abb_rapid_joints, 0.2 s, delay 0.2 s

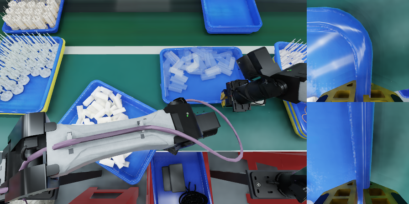R joints 25 92 48 -31 -6 113, 271 -253 31, 18 20 -96, -98 -3 -19, 4. L joints -74 140 118 -75 -8 -45, 141 -20 28, 11 15 -98, -49 -85 -18, 4. Camera 57 1 565, 36 0 -93, 0 -100 0
T_ROB_R: MoveAbsJ [25.4,92.1,47.7,-30.8,-5.9,113.1], vmax, fine, tool0;
T_ROB_R: g_MoveTo 3.8;
T_ROB_L: MoveAbsJ [-74.2,139.8,118.1,-75.3,-8.3,-45.1], vmax, fine, tool0;
T_ROB_L: g_MoveTo 3.8;

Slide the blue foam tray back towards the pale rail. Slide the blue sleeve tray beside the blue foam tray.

T_ROB_R: MoveAbsJ [23.2,87.7,43.8,-34.3,-10.9,98.4], vmax, fine, tool0;
T_ROB_R: g_MoveTo 0.1;
T_ROB_L: MoveAbsJ [-78.6,131.0,106.4,-68.2,-10.2,-35.2], vmax, fine, tool0;
T_ROB_L: g_MoveTo 0.0;
